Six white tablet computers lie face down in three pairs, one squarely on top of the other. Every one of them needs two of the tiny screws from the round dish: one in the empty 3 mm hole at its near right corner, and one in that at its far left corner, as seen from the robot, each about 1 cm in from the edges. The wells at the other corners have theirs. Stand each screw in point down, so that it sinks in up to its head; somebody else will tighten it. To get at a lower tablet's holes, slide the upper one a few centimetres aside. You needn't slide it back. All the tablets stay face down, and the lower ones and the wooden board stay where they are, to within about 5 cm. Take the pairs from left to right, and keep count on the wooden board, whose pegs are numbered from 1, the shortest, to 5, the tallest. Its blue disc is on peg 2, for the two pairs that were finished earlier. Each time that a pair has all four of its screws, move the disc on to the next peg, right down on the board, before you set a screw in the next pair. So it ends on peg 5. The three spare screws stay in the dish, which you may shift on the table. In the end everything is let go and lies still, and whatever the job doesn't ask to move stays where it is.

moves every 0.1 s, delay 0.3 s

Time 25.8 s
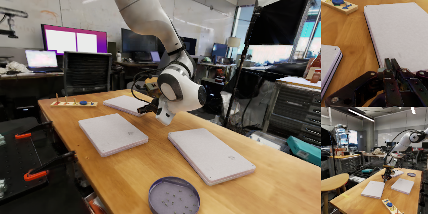C520 R482573436433544559566500575004e453455365

R501500499500500500507
hold
hold
hold
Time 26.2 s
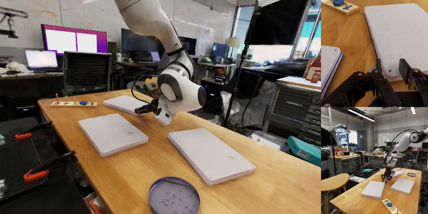C520 R481573437432544559566500575029e453455365

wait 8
R500495500
R500490500
R500484499
R500478498
R506470476495498495478
R511464454491497491478
R515466428486496486481
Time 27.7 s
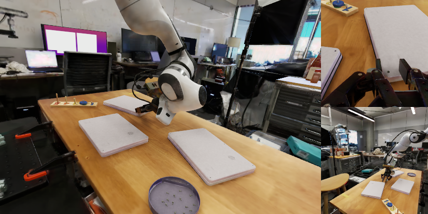C520 R482571437432543560566499575029e452453364

R516469414484495483491
R515477408483495481500
R513484407483494479500
R511491408483494478500
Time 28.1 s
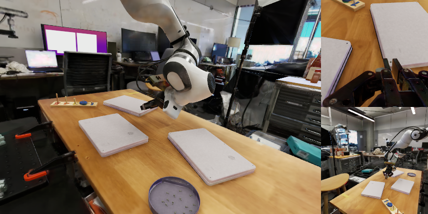C520 R489564422435555552562499578007e450446361

R510495409484493477500
R510497410484492477500
R511498411485492477500
R512499411486492477500
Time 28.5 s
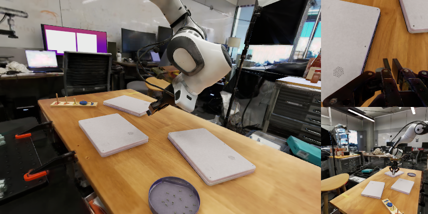C520 R498562395445574538558500582007e444434355

R512499412487492477500
R512501412487491476500
R512503413488491476500
R512506416489491477500
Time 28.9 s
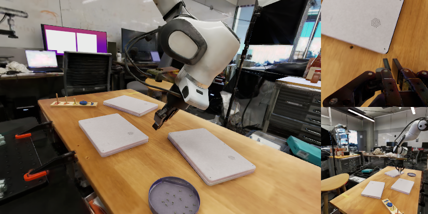C520 R505563368461589523552501585007e439427351

R511508418489491477500
R510511427491492479500
R508514435492492482500
R505516453494494486500
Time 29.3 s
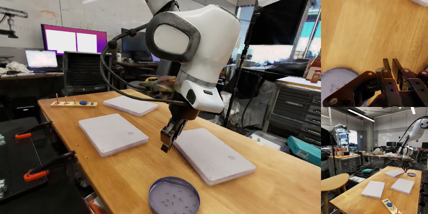C520 R512567341482598509546501589007e437424347

R504519467496495489500
R502514484498497493500
R501509494499497495500
R501502499500498497500
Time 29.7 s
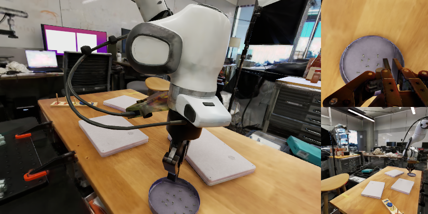C520 R515572324496600501542501591007e439424345

R501498501500498497500
R501497500500499497500
R501497499500499497500
R500497500
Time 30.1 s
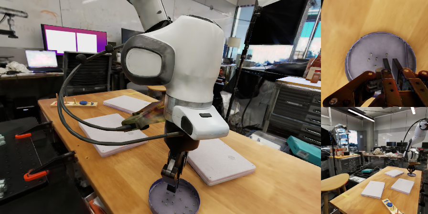C520 R515575322497600500540501591007e440426345

R498497500
R497497501
R497497501
R498497501
